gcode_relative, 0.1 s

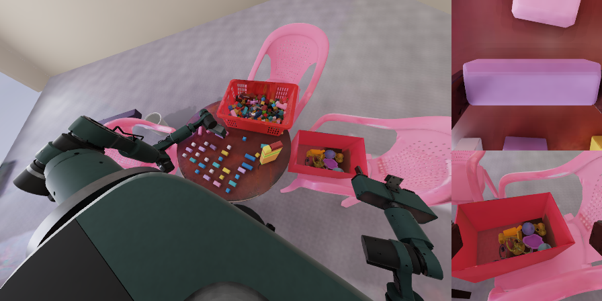R 587 -300 284, 85 8 -53, 9 -100 0, 86. L 558 432 53, 15 0 -99, 0 -100 0, 70. Base. Head 33 69. Camera 251 35 825, 26 34 -90, 53 -84 -16

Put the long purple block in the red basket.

T2 G91 G1 X-1.6 Y0.7 Z1.7 A0.1 B0.4 C0.1 S60.5
